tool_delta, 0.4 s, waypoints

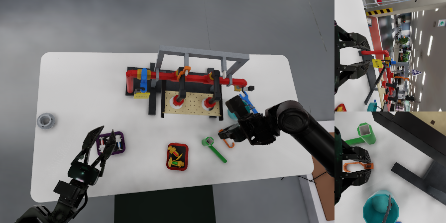R 382 834 139, -7 99 11, 85 0 52, 17. L -85 669 107, 37 11 92, 93 0 -37, 29. Camera 850, 16 95 25, 99 -16 0

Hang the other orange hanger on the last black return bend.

R504500468500500500483 L500500500500500500501
